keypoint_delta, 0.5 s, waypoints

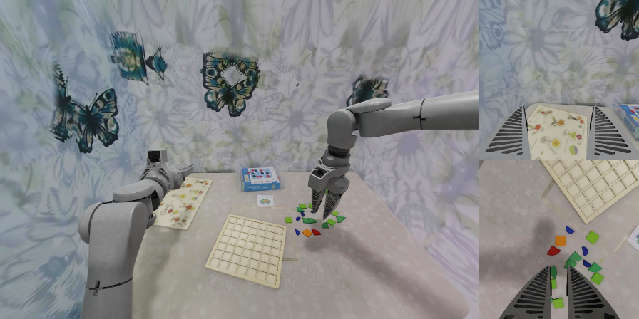R 282 507 492, 0 100 -1, -60 1 80, 30. L -242 390 601, -9 34 93, 99 0 10, 119. Base. Camera 581, 0 51 86, 100 1 0

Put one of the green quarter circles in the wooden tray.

R537545502505500497496500501 L500500500
